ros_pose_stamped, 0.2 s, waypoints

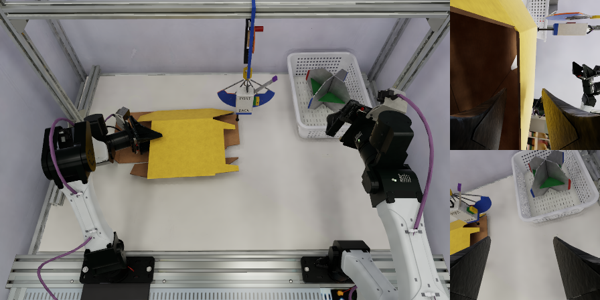R 305 -299 304, 95 -2 -30, -12 -94 -32, 84. L 407 231 73, 46 -87 -16, 3 -17 99, 46. Camera -167 1 954, 51 1 -86, 0 -100 -1
right_pose: {position: {x: 0.3045, y: -0.2990, z: 0.3035}, orientation: {x: -0.795, y: 0.143, z: -0.582, w: 0.095}}
right_gripper: {position: 0.0842}
left_pose: {position: {x: 0.4065, y: 0.2310, z: 0.0730}, orientation: {x: 0.745, y: 0.163, z: 0.174, w: 0.623}}
left_gripper: {position: 0.0456}

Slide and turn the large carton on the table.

right_pose: {position: {x: 0.3046, y: -0.2989, z: 0.3037}, orientation: {x: -0.795, y: 0.143, z: -0.582, w: 0.095}}
left_pose: {position: {x: 0.4080, y: 0.2307, z: 0.0742}, orientation: {x: 0.743, y: 0.163, z: 0.175, w: 0.625}}
left_gripper: {position: 0.0459}
